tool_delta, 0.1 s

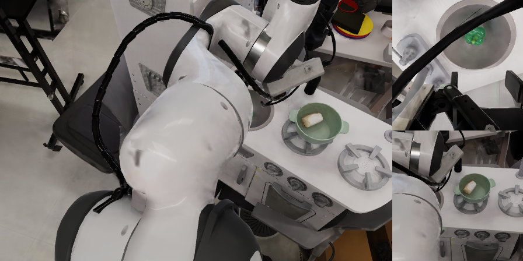R 154 664 547, -5 97 23, -89 6 -44, 62. Camera 1064, 0 86 51, 100 0 0

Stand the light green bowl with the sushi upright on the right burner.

R537492468502507498488
